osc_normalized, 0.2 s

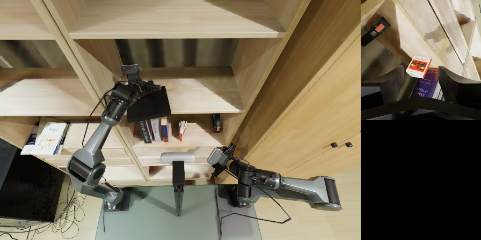R 156 -185 158, 65 29 -71, -71 58 -41, 55. L 392 134 382, 79 -14 -60, 8 99 -13, 53. Camera -155 0 917, 56 -2 -83, -3 -100 1

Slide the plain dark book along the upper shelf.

[0.000, 0.000, 0.000, 0.000, 0.000, 0.000, -0.30, 0.001, -0.001, 0.024, -0.006, -0.016, -0.008, -0.22]
